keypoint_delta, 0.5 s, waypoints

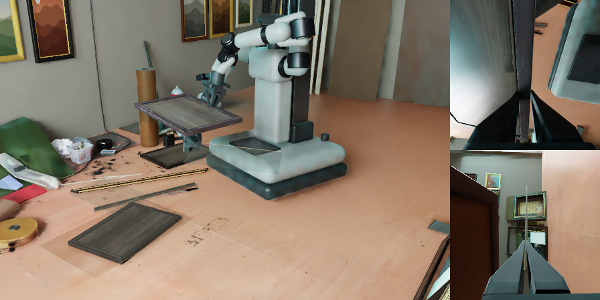R -100 547 1546, 36 -2 -93, -3 100 -3, 3. L -50 436 1713, -19 98 -2, 75 16 64, 20. Camera 883, 0 34 94, 100 0 0

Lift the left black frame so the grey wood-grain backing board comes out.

R513457482501502500501493500 L500500500485497487516503513
